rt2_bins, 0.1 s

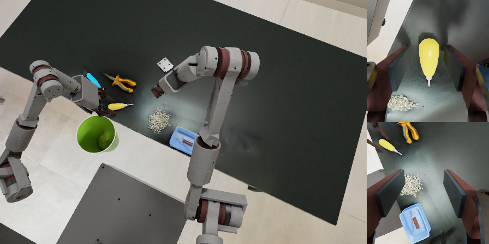R 551 -19 229, 16 39 -90, 92 -40 -1, 50. L 457 186 24, 14 -22 -97, 83 56 -1, 43. Camera 310 -190 831, 25 12 -96, 42 -91 0

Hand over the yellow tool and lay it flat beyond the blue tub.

0 128 128 128 128 128 128 86 127 128 127 128 128 128 111
